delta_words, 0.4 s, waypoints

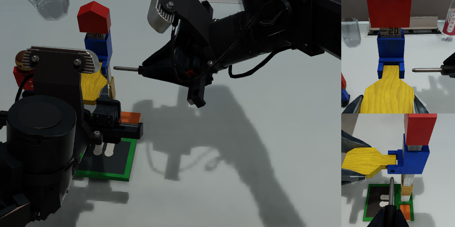R -25 447 445, -85 51 11, 13 0 99, 11. L -109 452 409, 13 26 96, 99 0 -13, 45. Camera 623, 0 77 63, 100 0 0

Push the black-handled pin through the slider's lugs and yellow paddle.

R right 0 tipaway 0 close 11 L up 1 away 4 tipaway 0 close 45
